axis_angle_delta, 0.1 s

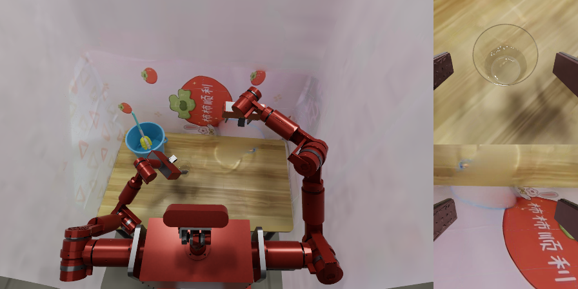R 563 -141 391, 37 9 -92, -1 100 10, 94. L 481 137 112, 41 -42 -81, -72 -70 -1, 94. Camera -159 -37 1264, 56 -1 -83, 1 -100 2

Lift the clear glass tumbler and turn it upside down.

right rotation: -0.70 -0.12 0.70 0.1; gripper: 9.4
left position: 0.3 -0.3 -1.0; rotation: 0.33 0.50 0.80 0.6
